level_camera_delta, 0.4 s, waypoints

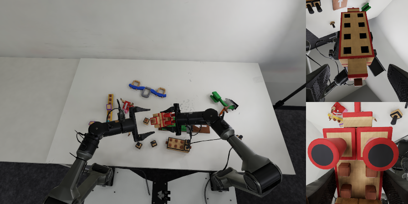R 45 740 310, -86 49 16, 6 41 -91, 65. L -22 681 279, 90 31 31, -17 -42 89, 91. Camera 996, -1 88 48, 100 1 0

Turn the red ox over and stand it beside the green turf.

R499498498501499500460 L502508496495502499499
